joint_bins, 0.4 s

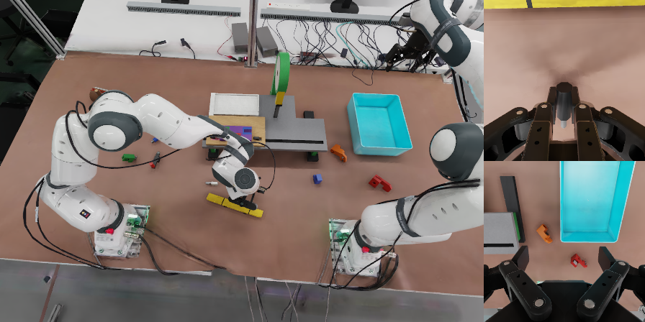R joints 0 2 -5 -93 0 91 -5, 549 -569 427, -8 -1 -100, 3 -100 0, 87. L joints -29 40 -45 -118 67 140 75, 189 -50 26, 24 -8 -97, 28 96 -1, 17. Camera -163 -22 1113, 41 2 -91, 7 -100 1

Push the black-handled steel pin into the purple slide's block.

128 128 128 128 128 128 128 255 121 112 127 133 118 115 70 0
